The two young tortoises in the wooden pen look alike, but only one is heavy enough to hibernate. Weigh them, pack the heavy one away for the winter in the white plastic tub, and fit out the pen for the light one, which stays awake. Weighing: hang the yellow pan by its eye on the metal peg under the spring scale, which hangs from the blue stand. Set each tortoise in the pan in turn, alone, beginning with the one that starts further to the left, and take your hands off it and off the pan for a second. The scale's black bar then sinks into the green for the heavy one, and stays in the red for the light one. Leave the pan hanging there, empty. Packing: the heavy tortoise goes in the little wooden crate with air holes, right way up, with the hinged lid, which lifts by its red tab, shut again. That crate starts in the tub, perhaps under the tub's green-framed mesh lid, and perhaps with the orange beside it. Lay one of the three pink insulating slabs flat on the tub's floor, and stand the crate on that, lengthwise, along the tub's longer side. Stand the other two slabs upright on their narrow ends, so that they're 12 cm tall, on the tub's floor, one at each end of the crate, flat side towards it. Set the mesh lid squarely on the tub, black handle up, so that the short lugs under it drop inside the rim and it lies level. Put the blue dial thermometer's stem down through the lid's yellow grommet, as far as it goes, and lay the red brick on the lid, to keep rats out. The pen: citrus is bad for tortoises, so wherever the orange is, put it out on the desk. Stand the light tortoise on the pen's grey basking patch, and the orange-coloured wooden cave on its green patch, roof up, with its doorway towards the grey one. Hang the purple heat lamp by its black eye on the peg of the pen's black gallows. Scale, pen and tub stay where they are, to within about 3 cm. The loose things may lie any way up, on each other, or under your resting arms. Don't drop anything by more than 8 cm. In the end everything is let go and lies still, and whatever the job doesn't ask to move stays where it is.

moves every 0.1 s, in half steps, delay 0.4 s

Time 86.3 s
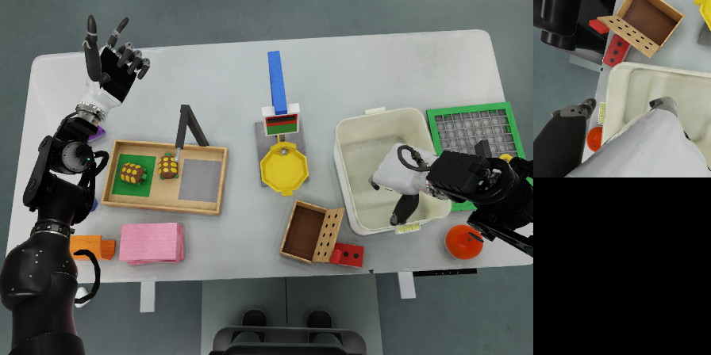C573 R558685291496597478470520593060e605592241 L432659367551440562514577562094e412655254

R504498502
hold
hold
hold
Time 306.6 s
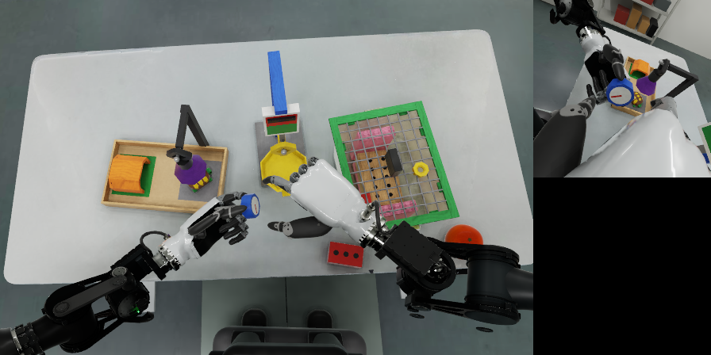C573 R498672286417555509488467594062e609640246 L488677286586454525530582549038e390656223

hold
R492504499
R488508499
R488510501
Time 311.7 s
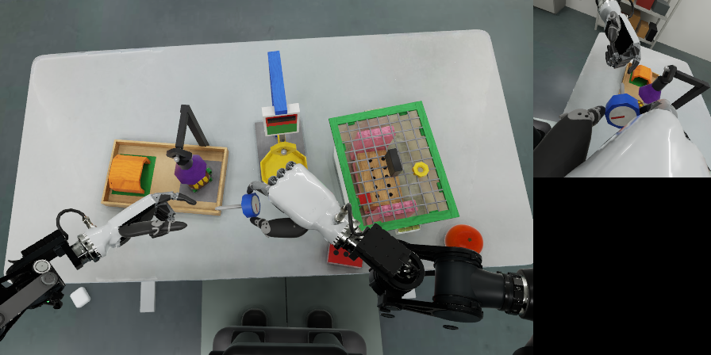C573 R490677287417555508488468594039e602652247 L458678283600502496502566575058e380629216

L453452541524512528500
L468468528515506515500
L489484515508500505500
L498498504
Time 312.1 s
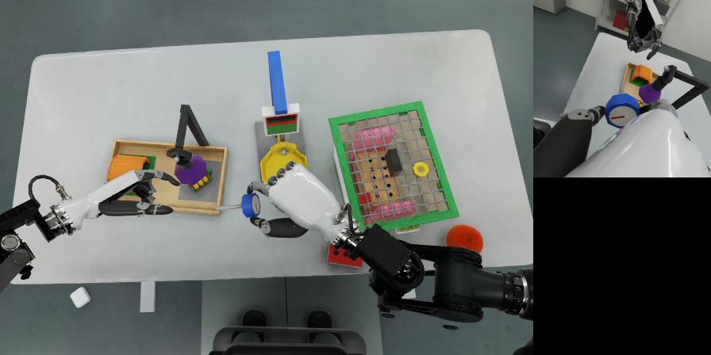C573 R490677287417555508488468594039e602652247 L452671289596525488496554584059e380624217

L498498504
L498498502
L498498502
hold
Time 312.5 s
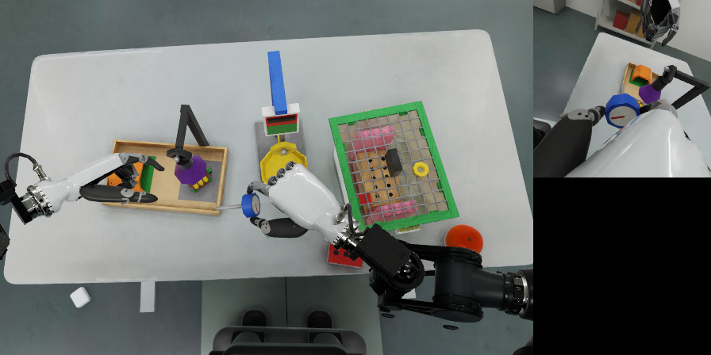C573 R490677287417555508488468594039e602652247 L448667293594532487495548587059e380622217

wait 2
R504504502500500498490e502498500
R515510509503498488490e508482505
R534518523506496472490e515460509
R557520536507496460490e523440512
R579514548508498452490e527424508
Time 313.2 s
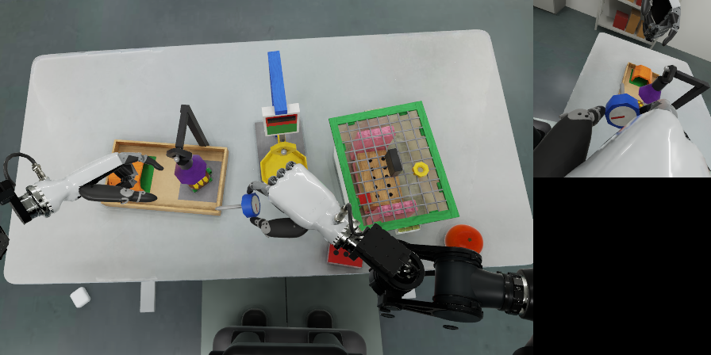C573 R490677287417555508488468594039e602650247 L448667293594533488495548588059e380622217

R600504556508500446490e532412502
R618490559506504446490e533404492
R630474556504508448490e531402482
R637456550504512450490e530406470
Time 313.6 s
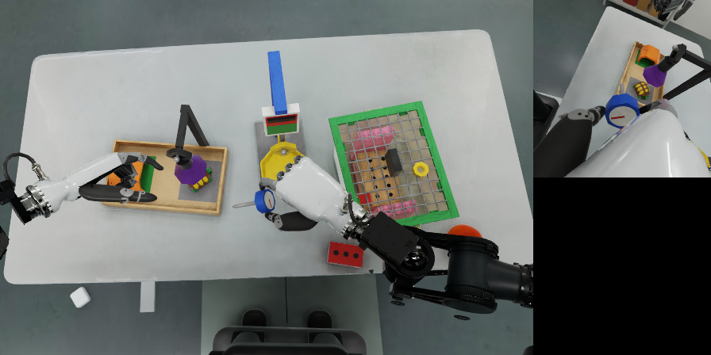C573 R500682292433574507477470593039e606641248 L448667293594533488495548588059e380622217

R636442538501514456490e527414462
R625436521497516464490e525426456
R612434510496518472490e522440453
R590440503497516480490e517454457
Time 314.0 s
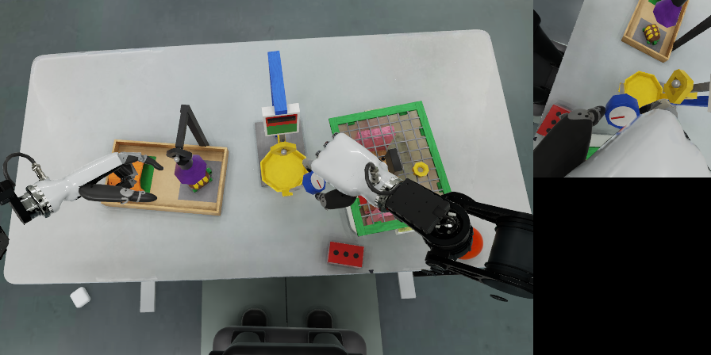C573 R525679301465593509471480594039e611624245 L448667293594533488495548588059e380622217

R566452497499512488490e513466465
R540470497499508492490e508480477
R516486499e503492490
R504494500
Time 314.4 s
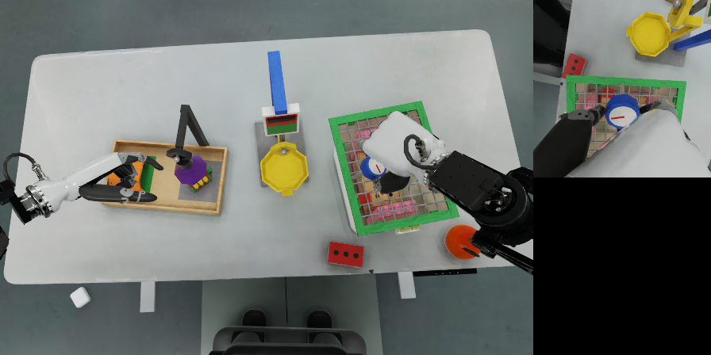C573 R547669303486599506478490597039e616612238 L448667293594533488495548588059e380622217

hold
hold
hold
hold
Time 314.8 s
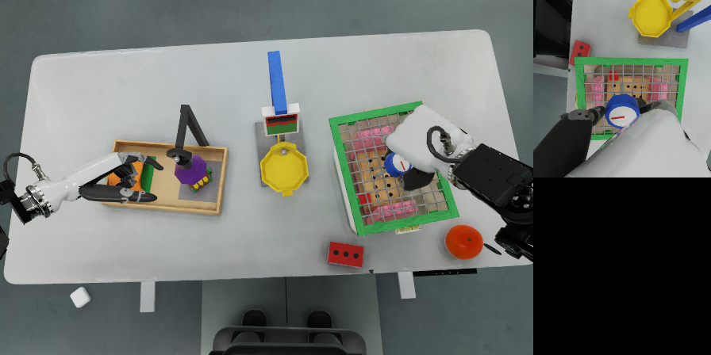C573 R551665302490599506480492598039e617608235 L448667293594533488495548588059e380622217

R512498503500500496490
R523496508501500490490
R529496510501502488490
R529496510499502488490
R520498505499502492490
R518498507501500492490
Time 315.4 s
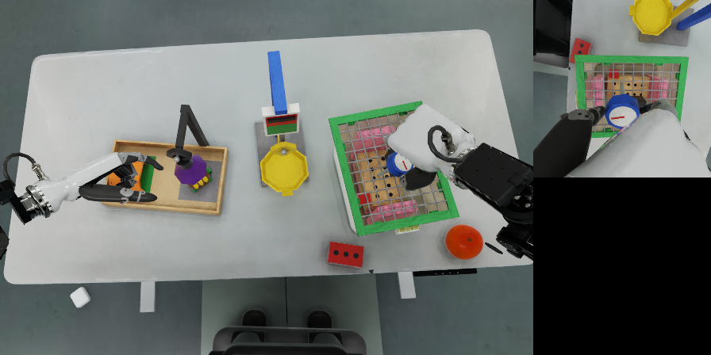C573 R554665302493600506480493598039e617608235 L448667293594533488495548588059e380622217

R523500508501500490490
R527502510499500488490
R527502510499500486490e492482503
R516500507501500492490e492482501
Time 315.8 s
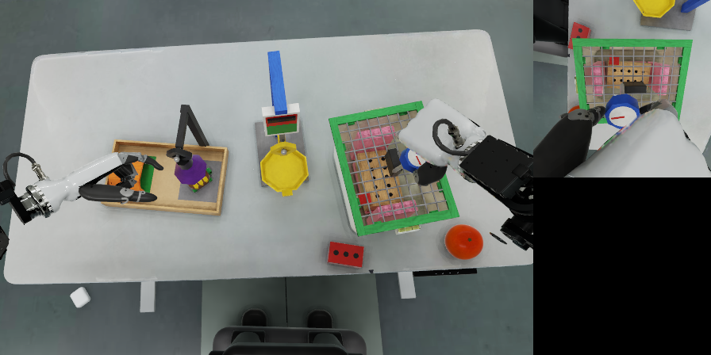C573 R559664304500600506481494598039e616607235 L448667293594533488495548588059e380622217

R507492513504500494490
R513504509501500490490
R517512509499502488490
R514510507501500492490
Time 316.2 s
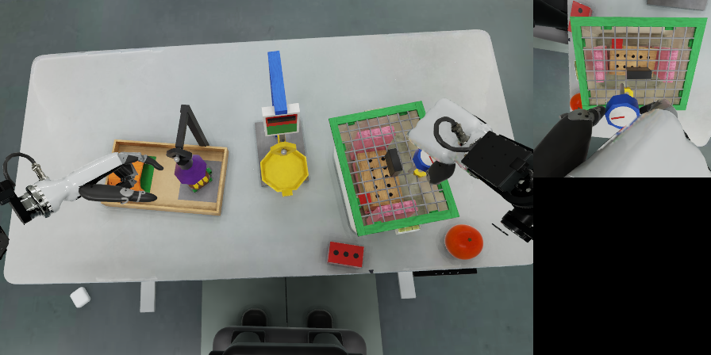C573 R564665305508600505480497598039e616605235 L448667293594533488495548588059e380622217

R514510507501500492490
R512510505499500492490e492486505
R508508503498500494490e492484505
R499496510
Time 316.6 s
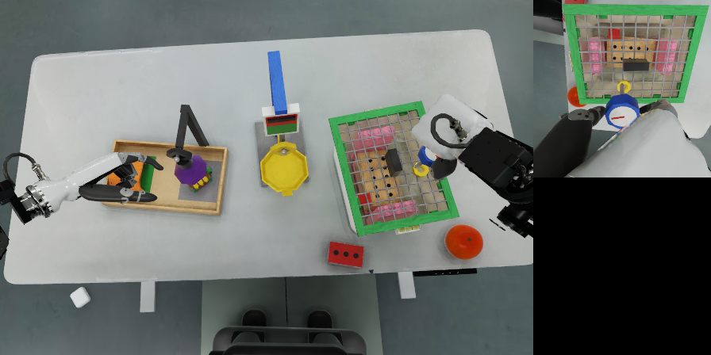C573 R567666307514599506481497598039e614604236 L448667293594533488495548588059e380622217

R502504506502502496490
R504510504
R502514500498500496490
R504514502
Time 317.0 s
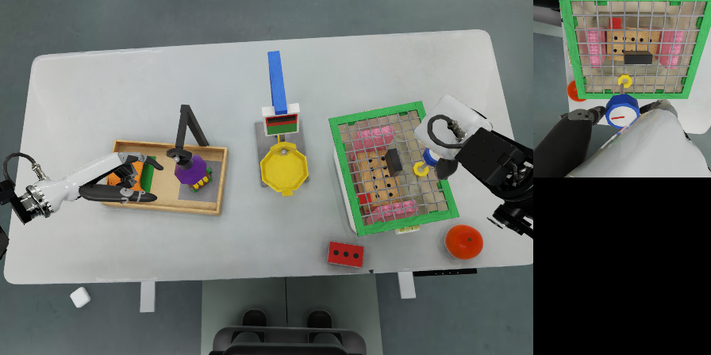C573 R568668307518598505481499598039e613603237 L448667293594533488495548588059e380622217

R504512504500500496490e492488505
R504510502e490486505
R497498508502500496490
R500504506
